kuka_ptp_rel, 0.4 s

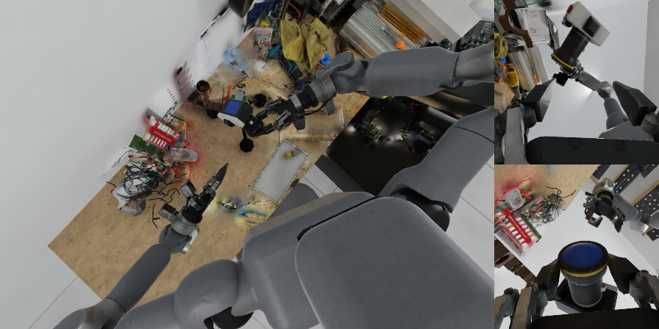R joints -119 -36 56 111 -68 -5 52, 346 -7 343, -8 97 -21, -80 6 60, 60. L joints 30 -4 65 -119 -123 -10 67, 267 123 334, 46 -83 32, -34 17 92, 75. Camera 172 95 1094, 11 -5 -99, -39 -92 0

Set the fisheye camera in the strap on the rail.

R: PTP_REL {A1 2.59, A2 -4.21, A3 0.03, A4 -1.00, A5 -6.76, A6 0.64, A7 -0.44}
R: GRIP(18.8)
L: PTP_REL {A1 2.87, A2 4.52, A3 3.02, A4 0.39, A5 1.03, A6 8.95, A7 2.99}
L: GRIP(76.5)
